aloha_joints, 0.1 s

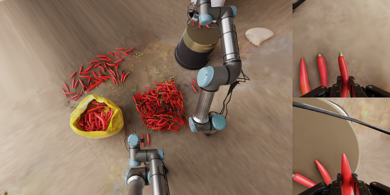R joints 57 -57 45 -97 -98 29, 716 -659 397, 19 -30 -94, 89 46 4, 22. L joints 56 -113 151 -129 -90 4, 278 272 61, 2 0 -100, 62 78 1, 16. Camera 200 232 1328, 24 -19 -95, -61 -79 0
[0.974, -1.973, 2.636, -2.248, -1.569, 0.078, 0.19, 0.990, -0.989, 0.781, -1.690, -1.715, 0.499, 0.25]

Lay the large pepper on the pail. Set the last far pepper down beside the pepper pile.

[0.974, -1.897, 2.676, -2.364, -1.570, 0.077, 0.19, 0.981, -1.012, 0.878, -1.771, -1.698, 0.448, 0.26]
